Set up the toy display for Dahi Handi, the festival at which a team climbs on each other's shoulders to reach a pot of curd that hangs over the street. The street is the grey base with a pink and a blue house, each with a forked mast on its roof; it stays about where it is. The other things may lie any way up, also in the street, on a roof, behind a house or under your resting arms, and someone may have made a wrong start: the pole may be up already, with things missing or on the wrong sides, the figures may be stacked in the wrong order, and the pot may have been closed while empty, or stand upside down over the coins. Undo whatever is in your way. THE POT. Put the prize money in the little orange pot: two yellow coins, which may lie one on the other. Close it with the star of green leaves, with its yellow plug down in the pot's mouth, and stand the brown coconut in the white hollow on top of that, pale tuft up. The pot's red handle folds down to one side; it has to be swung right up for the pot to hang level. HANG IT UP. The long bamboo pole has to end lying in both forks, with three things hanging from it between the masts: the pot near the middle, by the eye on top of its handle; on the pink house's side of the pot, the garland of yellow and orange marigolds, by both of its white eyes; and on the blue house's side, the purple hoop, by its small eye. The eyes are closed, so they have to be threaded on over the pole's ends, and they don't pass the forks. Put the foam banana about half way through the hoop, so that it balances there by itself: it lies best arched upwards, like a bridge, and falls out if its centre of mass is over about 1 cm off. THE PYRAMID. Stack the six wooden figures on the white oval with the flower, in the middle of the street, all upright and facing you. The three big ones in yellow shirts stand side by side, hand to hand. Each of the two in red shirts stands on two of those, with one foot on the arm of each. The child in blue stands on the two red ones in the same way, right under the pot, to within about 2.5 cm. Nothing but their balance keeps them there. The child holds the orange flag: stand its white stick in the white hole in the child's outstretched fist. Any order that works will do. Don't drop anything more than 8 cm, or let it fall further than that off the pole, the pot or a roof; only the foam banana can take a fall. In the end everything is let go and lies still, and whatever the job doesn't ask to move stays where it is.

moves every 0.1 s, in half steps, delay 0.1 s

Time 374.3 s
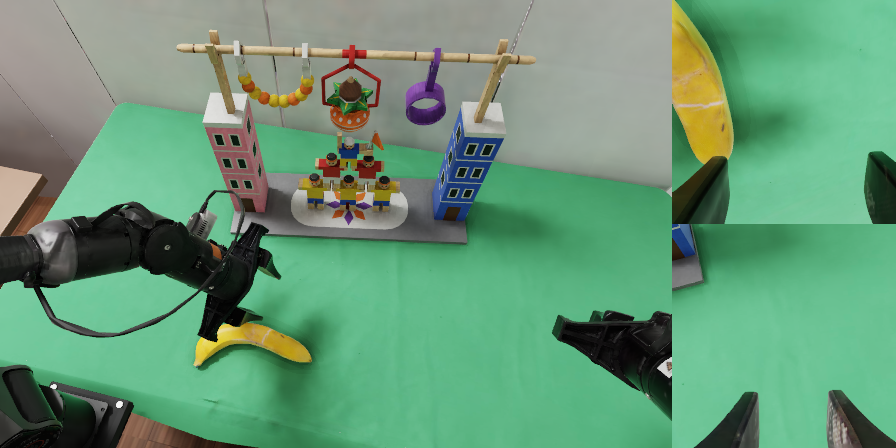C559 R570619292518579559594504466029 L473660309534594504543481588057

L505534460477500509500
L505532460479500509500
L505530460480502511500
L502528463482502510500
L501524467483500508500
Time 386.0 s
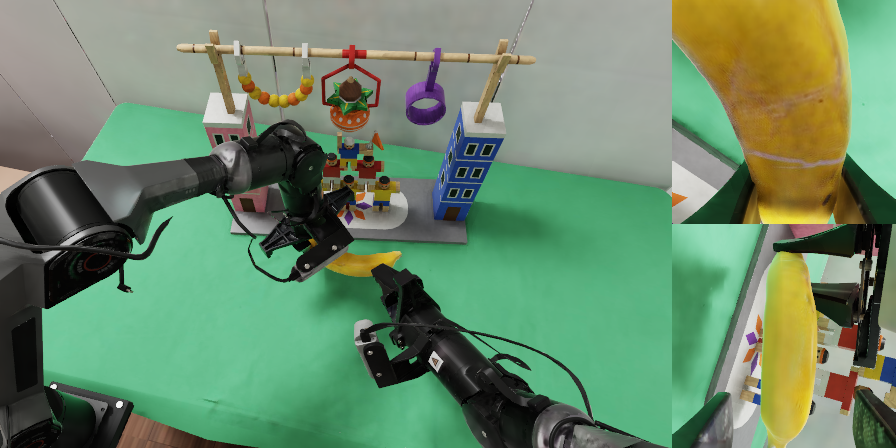C559 R511647314456541580475409533052 L487668342511599495419506441028

hold
hold
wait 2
R493506514
R484510528
R481512533
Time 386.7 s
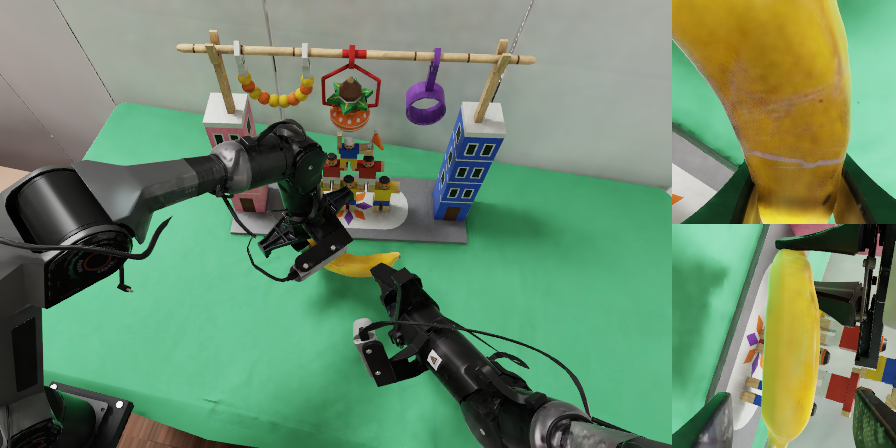C559 R510649316456541580475409533052 L486668342511599494419505442028

R482512531
R487510523
R490508521
R491506516
R491506516
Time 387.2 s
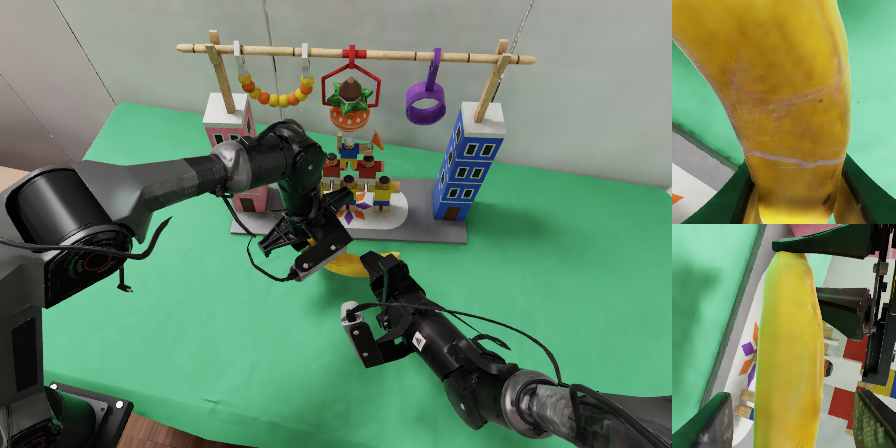C559 R507651322456541580475409533052 L486668342511599494419505442028

R494504512
R494506512
R494508512
R494508512
R497504507
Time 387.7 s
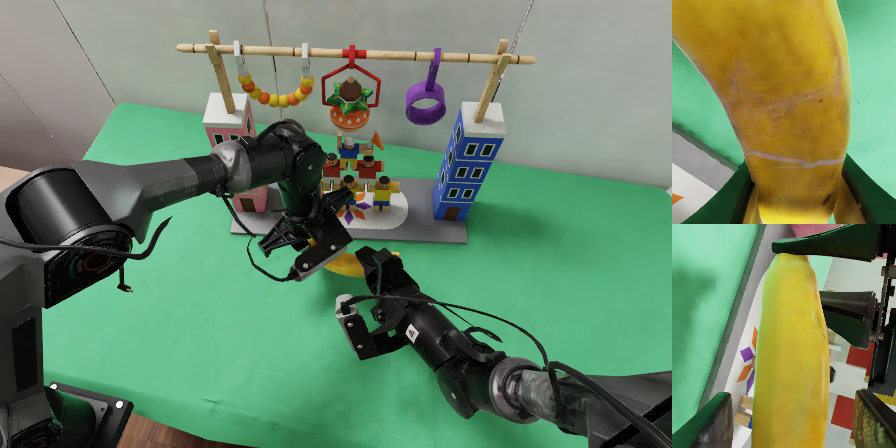C559 R506653324456541580475409533052 L486668342511599494419505442028

hold
hold
hold
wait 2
R500500500500502500460
R500500500500502500460
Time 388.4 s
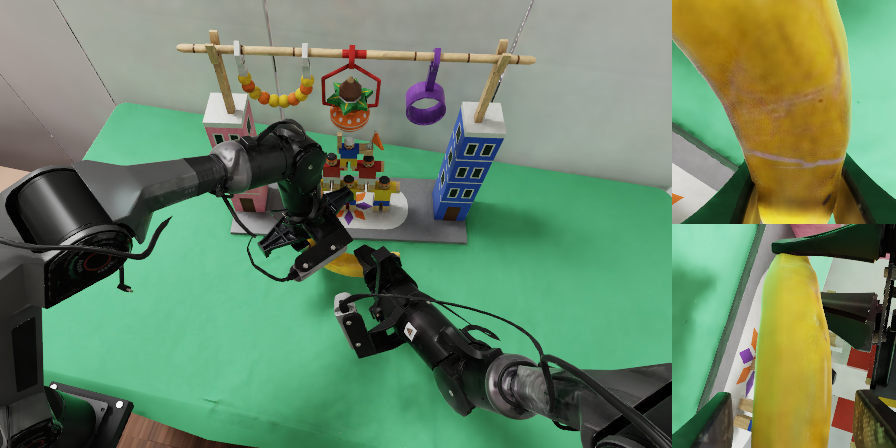C559 R505653325456541580475409533037 L486668342511599494419505442028

R500500500500500500463
R500500498500500500471
R500500498500500500472
R500500500500500500473
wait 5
L500500498500500500514
L500500498500500500512
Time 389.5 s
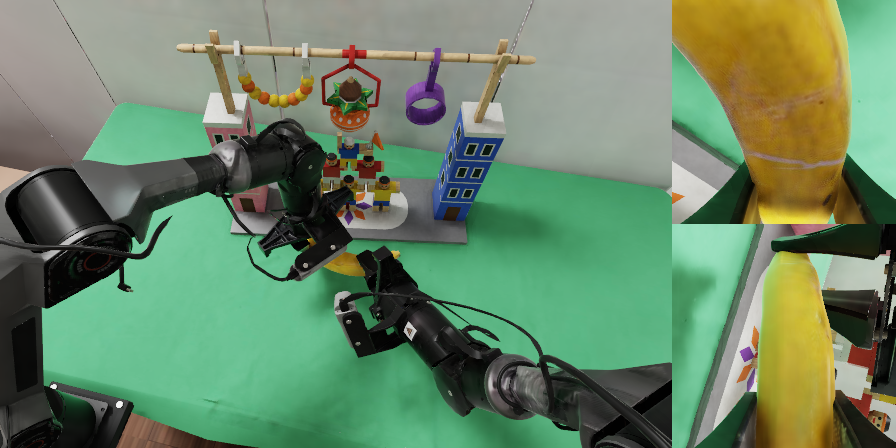C559 R506653325457541580476409534028 L486668342511599495419506442030

L500500500500500500509
hold
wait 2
L498476500
L496454501
L494430501500496498500
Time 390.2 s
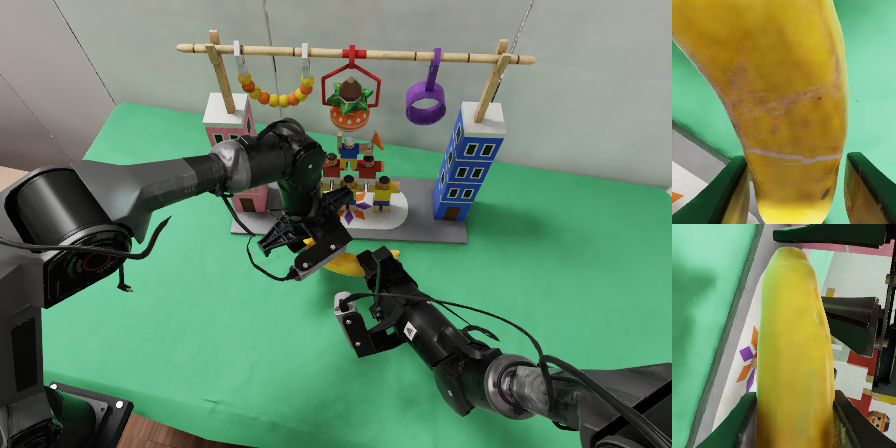C559 R506653325457541580476409533028 L486665342510599494419505442040

L493418504502492498500
L490432502501478494500
L488446501502464489500
R503486495499508513490 L484460502501456487500
R506470492495518526490 L479466499501452485500
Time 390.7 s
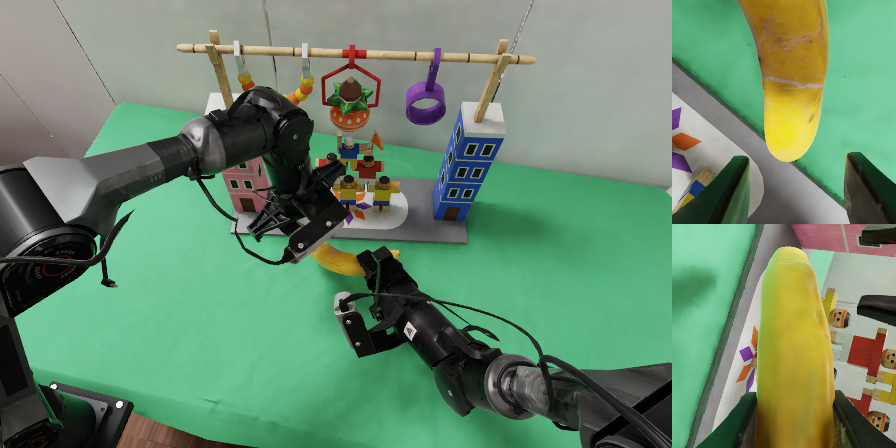C559 R505653325457541580477409534028 L482652342514599498428509431040

R512458489494524536490 L477466499500450484500
R516452488495528542490 L475466499502450481500
R518454488495528542490 L471464500502450481500
R518454488495528542490 L467466499502450481500
R520456487495528542490 L463466500502450481500
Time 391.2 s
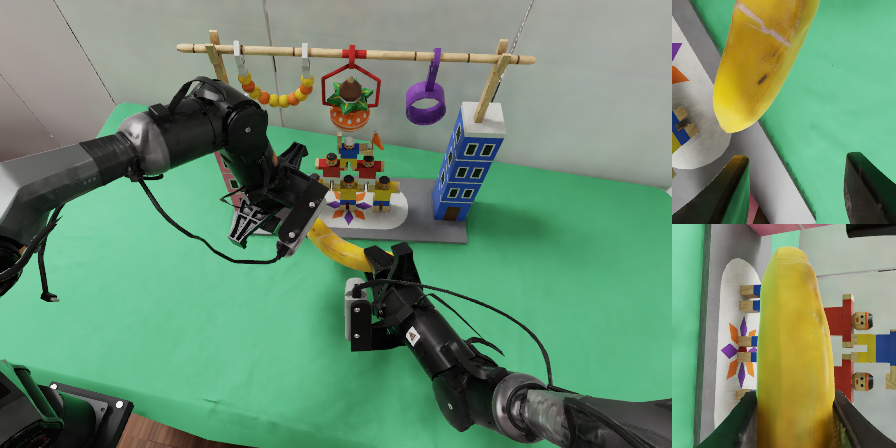C559 R507644323462533586508408539028 L474645341522597506456515412040

R522456487495526542490 L459466499502450481500
R524458488497526542490 L457468499501450479500
R524458488497526542490 L454468498501450479500
R524458488497526542490 L452470498504450481500
R526460490495526542490 L452470496504450481500
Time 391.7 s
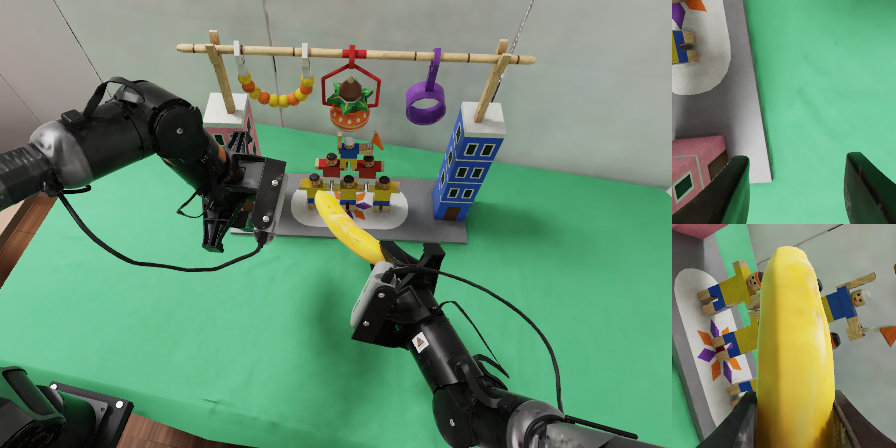C559 R510635322471526592541416537028 L462638339529594516489520403040

R526460490496524544490 L450470497504450481500
R526462490497524544490 L449470499504450481500
R524462490497524544490 L449472499504450481500
R526462490497524542490 L447474500504452481500
R527462492497524544490 L446474498506452480500
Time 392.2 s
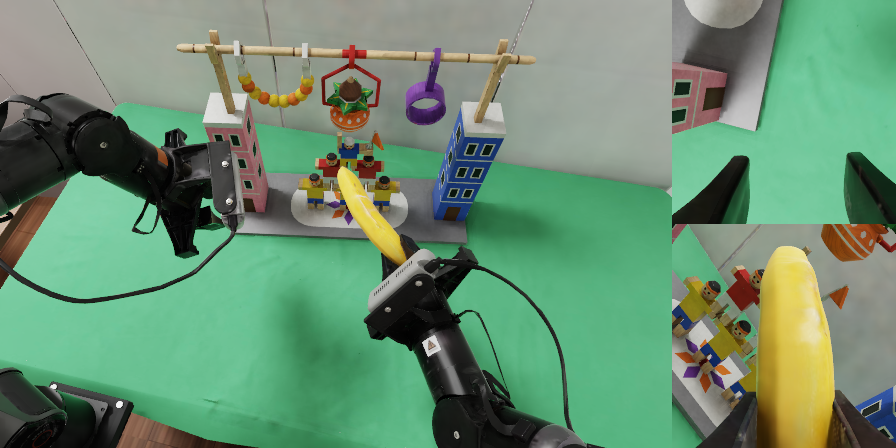C559 R515628320480522595569434530028 L450632337531591528525521405040

R525460494497524544490 L444474498506452480500
R522458497500524545490 L446474498506452480500
R522458497499524543490 L444476498506452482500
R521460495497524544490 L444478498506452482500
R521462495497524544490 L442478499508452482500
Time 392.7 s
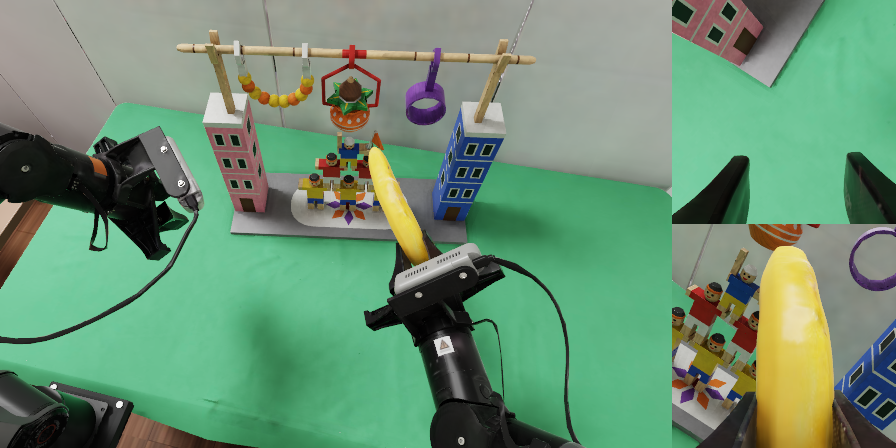C559 R519621319491520597589458517028 L437628333530586541556519419040

R519466494497524544490 L442478497509452484500
R517468494497524544490 L442478497509452484500
R515472493497524544490 L442480497509452484500
R513476493496522544490 L443482494509452484500
R510482498497520540490 L443484492508452482500
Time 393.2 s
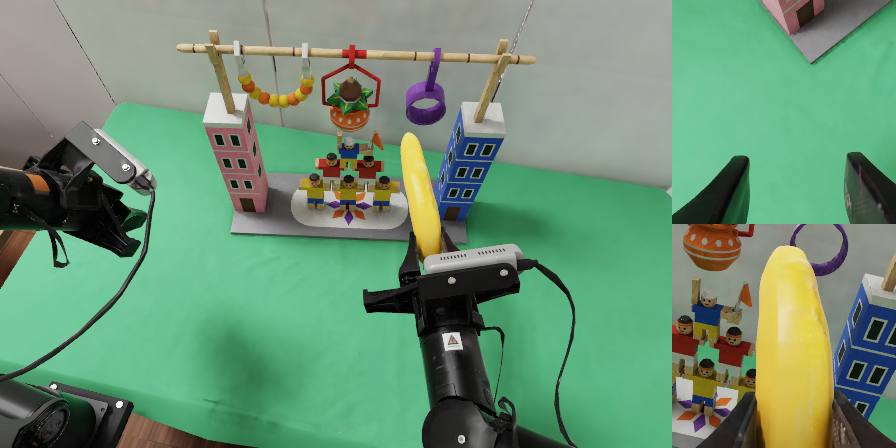C559 R522615318502522597599487501028 L425624330522581554581515443040

R507486503496518536490 L443484492509452484500
R503490503499512523490 L462488496506468488500
R501494514500506510490 L467490497506470490500
R501496522 L468492495504472491500
R500496527 L466492493504472489500
